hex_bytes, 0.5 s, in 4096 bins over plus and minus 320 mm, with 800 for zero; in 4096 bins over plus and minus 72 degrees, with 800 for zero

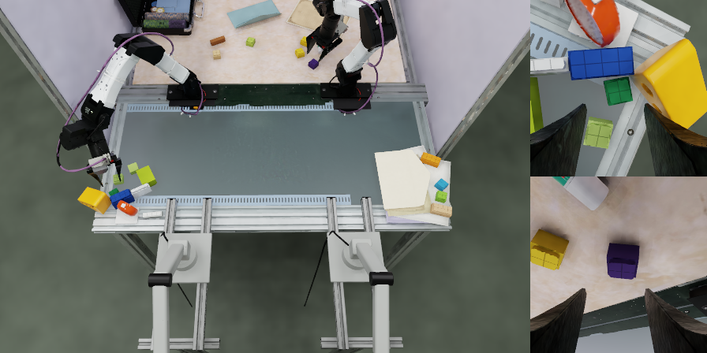R 195 1261 1191, -12 99 5, 72 12 -69, 55. L -523 1236 613, 22 66 -72, -91 -13 -40, 54. Camera 1318, 0 89 45, 100 1 0

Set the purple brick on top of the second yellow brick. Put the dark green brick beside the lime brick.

8008008008008008005FB7FC7FF80180A802807648
